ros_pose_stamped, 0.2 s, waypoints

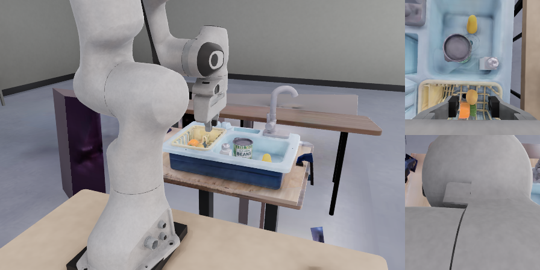R 360 -29 142, -2 1 -100, -100 -5 2, 41. Camera -474 -352 467, 85 36 -37, 39 -92 -1
pose: {position: {x: 0.3602, y: -0.0293, z: 0.1424}, orientation: {x: 0.724, y: -0.690, z: -0.010, w: 0.006}}
gripper: {position: 0.0414}

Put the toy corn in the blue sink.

pose: {position: {x: 0.3585, y: -0.0017, z: 0.1402}, orientation: {x: 0.665, y: -0.747, z: -0.002, w: 0.003}}
gripper: {position: 0.0419}
